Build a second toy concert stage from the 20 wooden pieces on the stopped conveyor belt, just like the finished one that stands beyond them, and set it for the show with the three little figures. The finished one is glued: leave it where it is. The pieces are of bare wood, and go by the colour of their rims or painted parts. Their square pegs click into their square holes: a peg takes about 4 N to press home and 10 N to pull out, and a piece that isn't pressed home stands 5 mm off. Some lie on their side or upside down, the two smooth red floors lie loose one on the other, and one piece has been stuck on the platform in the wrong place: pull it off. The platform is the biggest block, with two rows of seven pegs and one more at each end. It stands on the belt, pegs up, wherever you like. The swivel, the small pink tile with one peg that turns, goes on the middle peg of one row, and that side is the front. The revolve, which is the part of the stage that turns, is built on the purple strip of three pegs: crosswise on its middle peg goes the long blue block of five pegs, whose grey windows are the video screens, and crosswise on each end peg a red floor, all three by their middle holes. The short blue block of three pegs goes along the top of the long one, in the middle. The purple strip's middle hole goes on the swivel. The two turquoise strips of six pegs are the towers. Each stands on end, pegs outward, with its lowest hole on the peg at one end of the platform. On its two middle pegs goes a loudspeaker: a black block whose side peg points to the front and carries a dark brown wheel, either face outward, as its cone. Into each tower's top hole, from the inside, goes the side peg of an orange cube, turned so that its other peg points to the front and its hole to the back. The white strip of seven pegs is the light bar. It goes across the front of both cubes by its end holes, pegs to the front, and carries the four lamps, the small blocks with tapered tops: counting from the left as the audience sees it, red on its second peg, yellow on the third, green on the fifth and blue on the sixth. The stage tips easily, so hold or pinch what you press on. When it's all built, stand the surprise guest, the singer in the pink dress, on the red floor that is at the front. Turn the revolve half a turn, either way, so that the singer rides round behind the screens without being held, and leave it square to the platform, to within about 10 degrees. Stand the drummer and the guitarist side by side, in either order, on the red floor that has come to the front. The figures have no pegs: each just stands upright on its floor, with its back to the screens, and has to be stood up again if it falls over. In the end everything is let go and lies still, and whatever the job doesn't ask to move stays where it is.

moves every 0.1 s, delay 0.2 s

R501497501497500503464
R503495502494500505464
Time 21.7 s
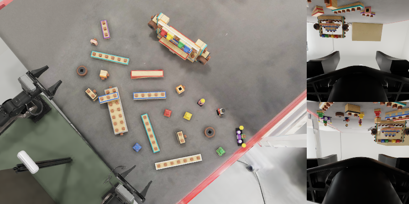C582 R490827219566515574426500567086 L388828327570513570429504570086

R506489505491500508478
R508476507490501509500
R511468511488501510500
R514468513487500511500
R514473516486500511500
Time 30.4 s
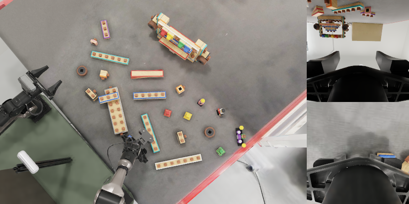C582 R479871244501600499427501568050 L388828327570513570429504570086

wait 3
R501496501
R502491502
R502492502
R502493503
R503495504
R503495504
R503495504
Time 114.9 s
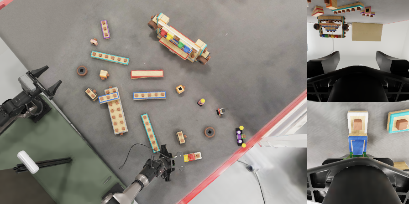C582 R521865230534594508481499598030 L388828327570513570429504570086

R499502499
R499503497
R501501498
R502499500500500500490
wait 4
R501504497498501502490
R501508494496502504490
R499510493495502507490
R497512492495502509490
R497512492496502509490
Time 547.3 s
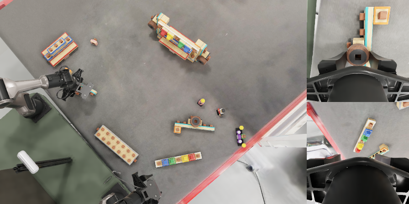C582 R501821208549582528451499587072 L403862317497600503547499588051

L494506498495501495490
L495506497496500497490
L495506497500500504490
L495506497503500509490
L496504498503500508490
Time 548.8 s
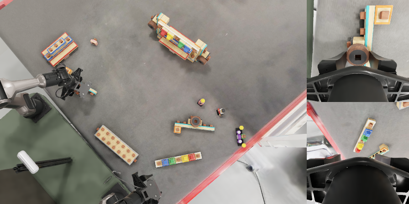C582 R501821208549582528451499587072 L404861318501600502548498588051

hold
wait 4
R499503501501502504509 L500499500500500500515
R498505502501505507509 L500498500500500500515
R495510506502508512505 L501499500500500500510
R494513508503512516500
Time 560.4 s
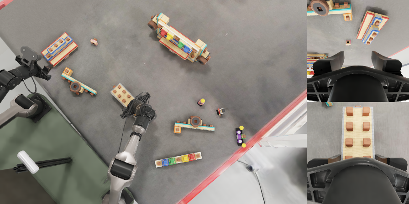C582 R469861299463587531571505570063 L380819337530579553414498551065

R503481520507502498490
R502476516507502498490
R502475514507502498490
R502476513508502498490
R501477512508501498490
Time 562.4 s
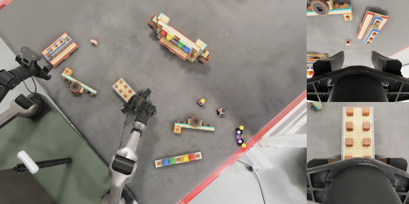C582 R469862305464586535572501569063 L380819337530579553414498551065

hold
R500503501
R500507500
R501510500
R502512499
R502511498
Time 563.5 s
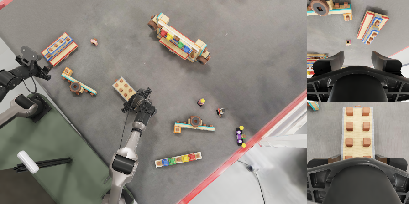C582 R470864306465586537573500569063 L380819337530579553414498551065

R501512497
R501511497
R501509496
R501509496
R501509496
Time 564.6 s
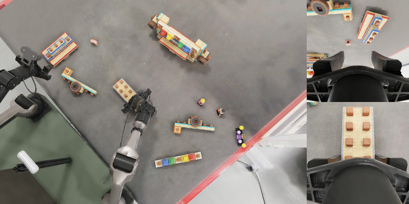C582 R470868305464586536572501569063 L380819337530579553414498551065

hold
hold
hold
R499500500500500500515 L507494508498500501485
R499500500500499500515 L513489516496499502485
R499500500500499500510 L520489525493498503492
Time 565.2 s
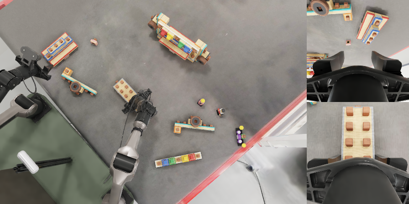C582 R470868305465586536572501569066 L381819338530580553414498552058

L523493528492497504500
R499502499 L522495528492497504500
R500497498 L523501527492497504500
R502491496 L523504526492496504500
R503487496 L524506526492496505500
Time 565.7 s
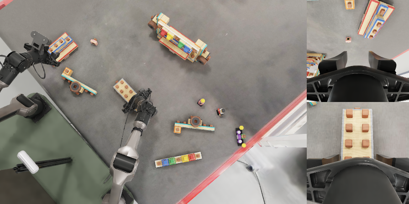C582 R470867306465586537572500569076 L391816351525586544413500549050

R503488496 L515504516495497504500
R504483494 L514507513495498504500
R505478492 L516510514495497504500
R507473490 L520513518494497504500
R512472482499497496500 L520516517494497504500
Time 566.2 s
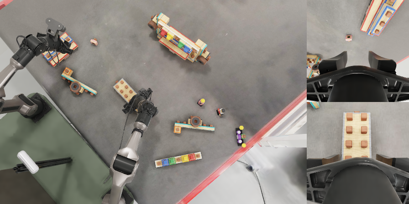C582 R471862305464586537572500569076 L401822362519592536411501545050

R517472474499494493500 L519518514494497504500
R519475469499492492500 L518517512494497503500
R521479465498491490500 L515514508496497503500
R522482464498491490500 L512511505497498502500
R522484463497491489500 L510508503497498502500
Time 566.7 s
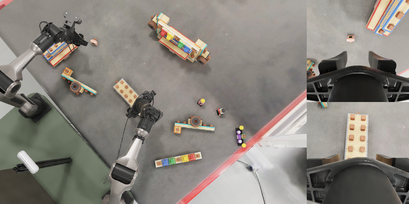C582 R478849297469588537567493574076 L412834372512596526409500542050

R523484464498491488500 L504499500
R524484465499491487500 L500490497
R525486466499491486500 L497484494
R525487466499490486500 L496482493
R526487465499490485500 L495482492
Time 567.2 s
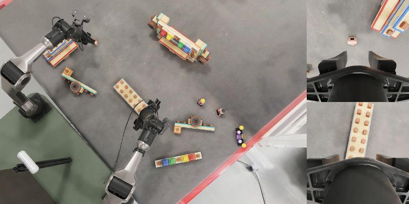C582 R487839284478591535555482581076 L415841374509597523409499540050

R524489467499491486500 L495483492
R523490466498491485500 L494485493
R523491465497490485500 L494490495
R522493467497491486500 L495496496
R521493466496491485500 L497500498
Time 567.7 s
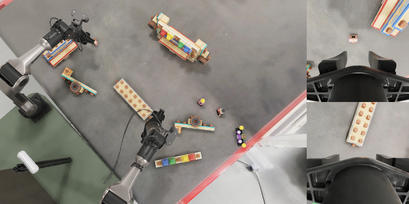C582 R496830271491593536540470586076 L415836373511596525408500540050

R521494463495490484500 L498502498
R519496466495491486500 L499502499
R518497465494490486500
R518498462493490485500
R516500465493491486500
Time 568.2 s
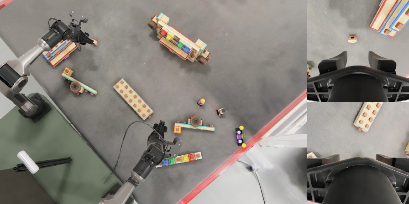C582 R503823257504593536523464591076 L414836373510596524408499540050

R515500464492490486500
R514501461491489486500
R513503465491490487500
R511505464490490487500
R509506461489489487500
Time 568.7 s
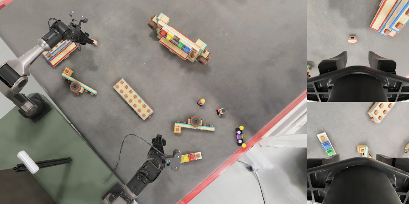C582 R505818242516593533503466594076 L414836373510596524408499540050

R509507465490490489500
R507508464489489488500
R504510462488488488500
R505511469489490489500
R505512471489489488500
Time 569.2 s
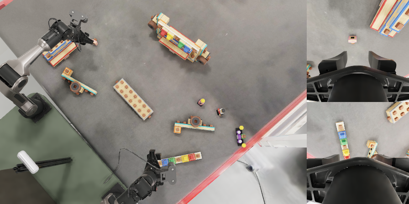C582 R504816226526592530484474595076 L414836373510596524408499540050

R506512473490488488500
R508511478491490489500
R509511483493490488500
R509511488494491488500
R510511489494491489500
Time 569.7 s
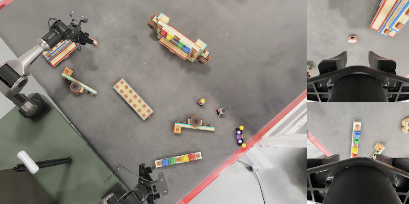C582 R501817214535589528466484593076 L414836373510596524408499540050

R512510493495493491500
R512509496495495492500
R512510498495495493500
R512510498496496494500
R512510497495495493500
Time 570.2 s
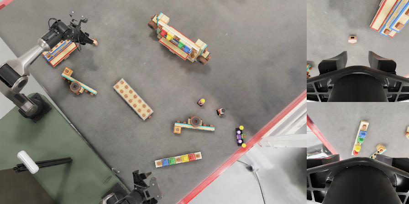C582 R499819210543585530456491589076 L414836373510596524408499540050

R512510498495496493500
R513508500496497495500
R514506503497499497500
R516505503497499498500
R516506504
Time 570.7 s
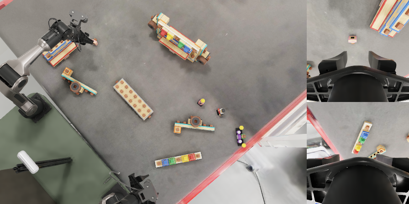C582 R498820207548582531451496587076 L414836373510596524408499540050

R516506504
R516506505
R514506504
R510505502
R505503500
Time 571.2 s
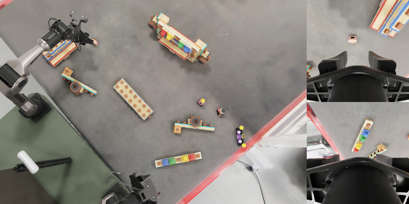C582 R500820208548582531450497587076 L414836373510596524408499540050

R502502499
hold
hold
hold
hold
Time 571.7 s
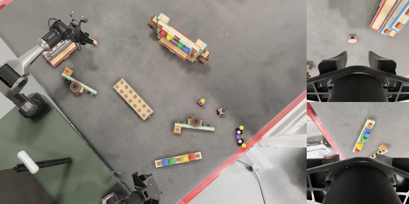C582 R502821209548582529450498587076 L414837373510597524408499540050

L506507503499499500500
L511514506498499501500
L516525509497498502500
L519533512496497501500
L516527511497497500500
L515528509498498500500
L515531507498498500500
L514529506
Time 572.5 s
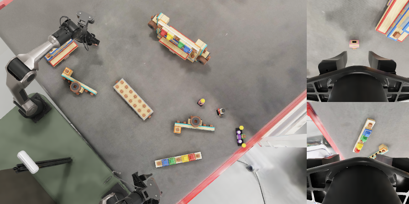C582 R502821208548583529450498587076 L419849375505598518407498538050

L511528506
L507523506
L505521504
L502514502
L501511502
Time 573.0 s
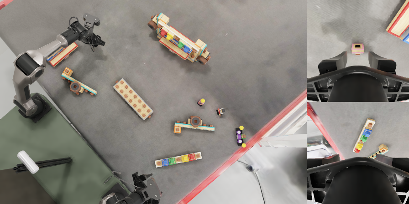C582 R502821208548583529450498587076 L422861377505598517407498537050

L500510503500498500500
L500510503
L499510503
L499506503
L499506502
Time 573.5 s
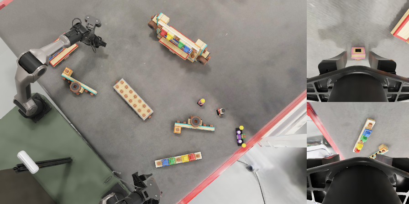C582 R502821208548583529450498587076 L423866377504599517407498536050

L499507502
L499508502
L499506502
L499503502
L499500502
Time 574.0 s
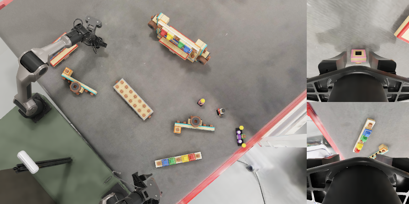C582 R502821208548583529450498587076 L423869378504599517407498537050

L498499502
L498499502
L498499502
L499499501
hold
L500499500500500499468
L500499500500500499468
L500499501500500499482
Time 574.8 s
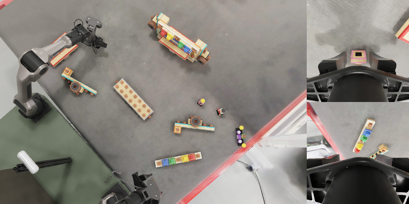C582 R502821208548583529450498587076 L423870378505598517407498536036

L500499500500500500488
L500499500500500500488
L501499499500500500488
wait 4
L500491500
L501484500
L507476494500505500490
L513470488501509500490
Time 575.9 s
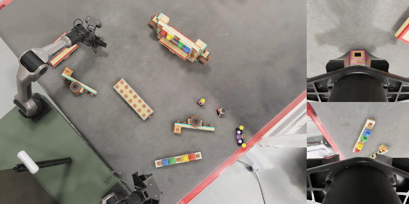C582 R502821208548583529450498587076 L422868378504599517407498536030

L521472479501516500490
L527476472500520500490
L529481468500523500490
L528483466500524500490
L527484465500524500490
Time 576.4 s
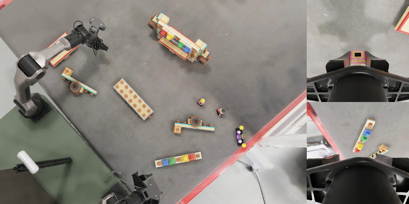C582 R502821208548583529450498587076 L429859370507598516416498554030

L525486465500524500490
L524488464500524500490
L523489463500524500490
L521490462500524500490
L519492461499524500490
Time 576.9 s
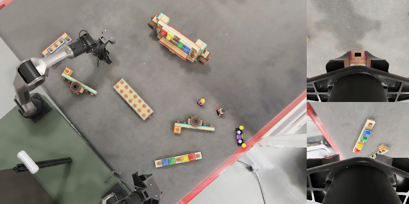C582 R502821208548583529450498587076 L439854357512598513438497579030

L517494460499524500490
L515497459499524501490
L513499458499524501490
L512500457499524501490
L510502457499524501490
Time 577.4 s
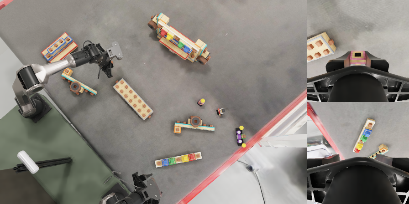C582 R502821208548583529450498587076 L446851342517598509468497595030

L509503457499524501490
L508504457499524501490
L507505457499524500490
L506507457499524500490
L506508458499524500490
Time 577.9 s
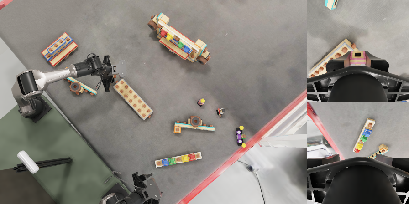C582 R502821208548583529450498587076 L450851325517598503501497600030

L505509458499524500490
L503510458499523500490
L501512458499523499490
L500513458498523499490
L499514458498523500490
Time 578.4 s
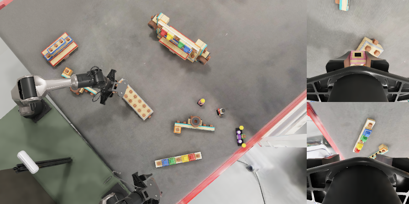C582 R502821208548583529450498587076 L450854309516599497535497594030

L498515458498523500490
L496517461499522500490
L495517465499520500490
L497513475498513501490
L498514481498509501490
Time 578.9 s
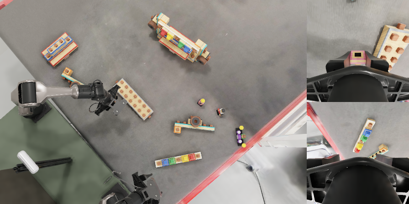C582 R502821208548583529450498587076 L448859295515599492563497578030

L498517484498507501490
L497518486498506501490
L498519489498504502490
L498519491498502502490
L499519493
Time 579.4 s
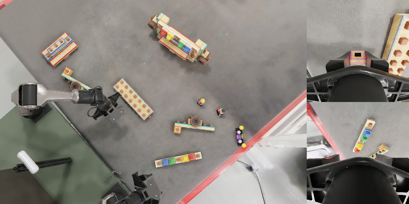C582 R502821208548583529450498587076 L448862290515598491571496570030

L499518494498500502490
L499517495498500502490
L498517495498499502490
L498516495498499502490
L498513494498499503490
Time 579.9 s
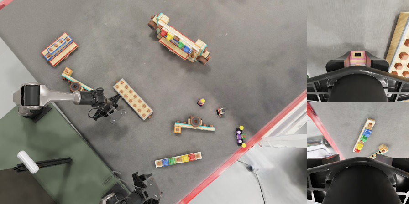C582 R502821208548583529450498587076 L448866290515598490572496569030

L499510494498500503490
L499509495498500502490
L499508495
L499507495
L499506496
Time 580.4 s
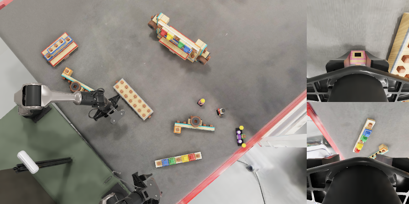C582 R502821208548583529450498587076 L447868289514598490572497569031

L499504497
L500502499
hold
hold
hold
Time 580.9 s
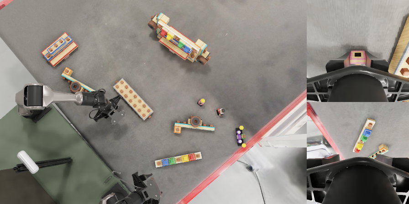C582 R502821208548583529450498587076 L447870288513599489572498570031

hold
R500502504501502504473 L500500500500500500515
R499504507502503508473 L501500501500500500515
R497507513503506513485 L501500501500500500510
R496507518505508516500
R493509522506510518500 L500491502
R490510524506510520500 L500483503
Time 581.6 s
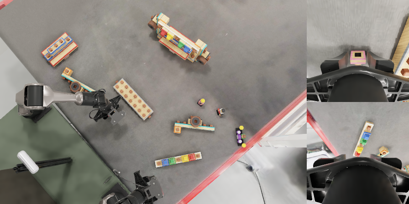C582 R501824211540587527456492590049 L447870288513599489572499569044

R487511526506511521500 L498469504500499499500
R485511527505511521500 L497457506
R484510526505510519500 L495455516501493498500
R483509525504509518500 L493458525501488497500
R484508521503507516500 L492465528501487497500
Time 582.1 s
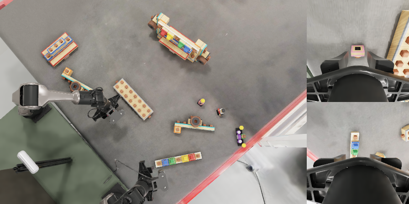C582 R498829220520594528476477594049 L447860289515598488571498570044

R482507522503507516500 L491468531501485496500
R479507523503508517500 L489469532501483496500
R480506521503507515500 L489474529501485496500
R478506522503507516500 L485477529501484496500
R476507525503507517500 L483477531501483496500
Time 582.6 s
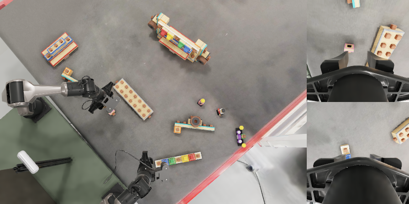C582 R493834229505595529493471595049 L444847301523597493555493583044

R478505522503506515500 L484481527501485497500
R477505524503507516500 L483480527501484497500
R475504528504508517500 L481479529500482496500
R478502524504507515500 L483483525500485497500
R475503526504508516500 L481483526501484496500
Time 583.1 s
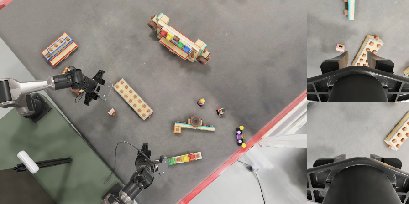C582 R486838238490594531510470595049 L438838311530595499535490593044

R472503529504508518500 L478482527501482496500
R475501524503507515500 L482486523501485497500
R472501527504507516500 L480486524501484497500
R469501531504508518500 L477485525501482496500
R474498524503506515500 L482489521500485497500
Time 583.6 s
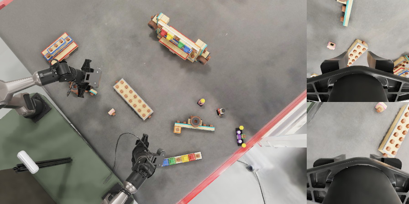C582 R479842248477591536526471592049 L431830320535593507514488598044

R472498526503507517500 L480489521501484496500
R468498530504508519500 L476489523501482496500
R472496524504507516500 L480492519501485497500
R470496526504507517500 L479492519501484496500
R467496529503508519500 L476492521501482495500
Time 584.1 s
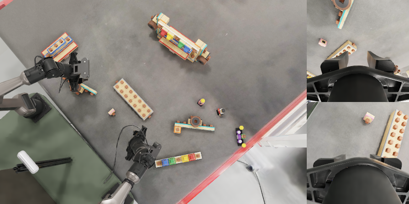C582 R471846260466585541543476587049 L421824327539591515491487599044

R471494524503506516500 L481494518501485496500
R469494526503507518500 L479494518501484496500
R467494529504509519500 L475494519501482496500
R470492523503507517500 L480496516501485497500
R468493525503507518500 L478497516501483496500
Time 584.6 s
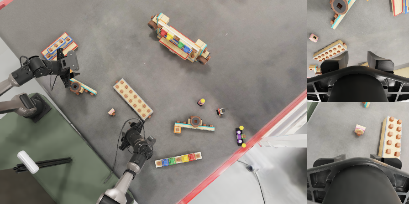C582 R464851270458578547558484580049 L412820332541588524469488594044

R465494528503508520500 L474498516501481496500
R471491522503506517500 L480499514501485497500
R472491520503505516500 L479499515501484496500
R471491520503505516500 L474500515501482495500
R474488515504503513500 L469501515501478494500
